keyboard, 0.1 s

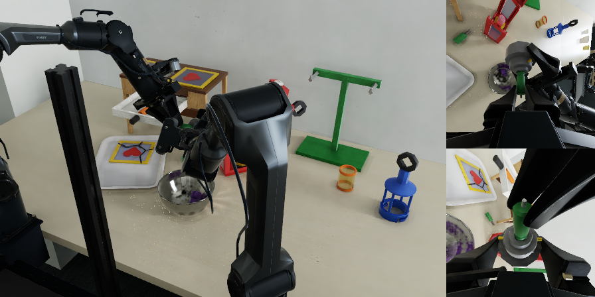R -48 518 877, -2 25 97, 34 -91 24, 72. L -109 479 847, 54 82 -20, 63 -55 -55, 17. Camera 706, 0 54 84, 100 0 0

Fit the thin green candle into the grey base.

R> x40 L> d1 x17
